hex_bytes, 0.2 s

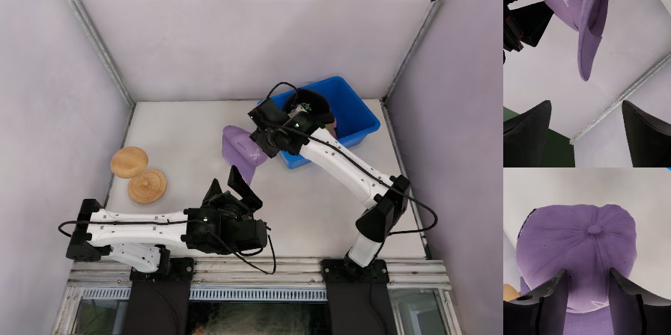R 12 690 499, -11 76 64, 69 52 -50, 35. L -83 647 354, 11 32 94, -72 68 -15, 70. Camera 965, -2 86 51, 100 3 0

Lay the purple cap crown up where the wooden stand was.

7FC7FB808803803816FFF7E67F77F680D7F67F534C
